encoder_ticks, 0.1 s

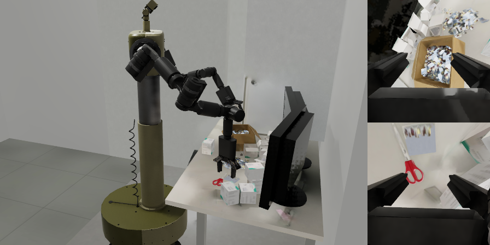R joints -41 43 22 -74 65 74 -15, 466 -476 66, 1 -2 -100, 65 -76 2, 75. L joints -115 -97 139 -87 -14 67 37, 613 30 207, 41 -50 -76, -90 -13 -41, 78. Torso joints 281. Base. Camera 181 -1942 888, 4 94 -34, 100 -5 0
1579,2533,2298,1201,2787,2884,1877,75,742,947,3632,1062,1893,2809,2465,78,281,0,0,2048

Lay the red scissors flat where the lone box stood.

1546,2534,2266,1151,2769,2847,1787,78,742,947,3632,1062,1893,2809,2465,78,281,0,0,2048
